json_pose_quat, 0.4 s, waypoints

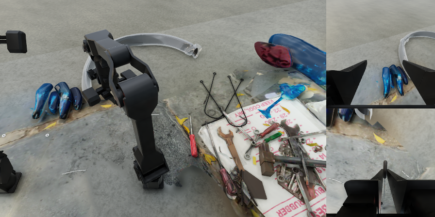R 256 -95 97, -2 -1 -100, 59 -81 0, 6. L 353 229 268, 74 0 -67, -1 -100 -1, 86. Camera -243 -249 674, 62 -3 -78, -3 -100 1
{"right": {"position": [0.256, -0.095, 0.097], "rotation": [0.003, 0.950, 0.311, -0.011], "gripper": 0.006}, "left": {"position": [0.353, 0.229, 0.268], "rotation": [0.004, -0.915, 0.008, -0.404], "gripper": 0.086}}

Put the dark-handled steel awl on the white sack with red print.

{"right": {"position": [0.315, -0.153, 0.098], "rotation": [0.001, 0.999, 0.034, -0.013], "gripper": 0.000}}
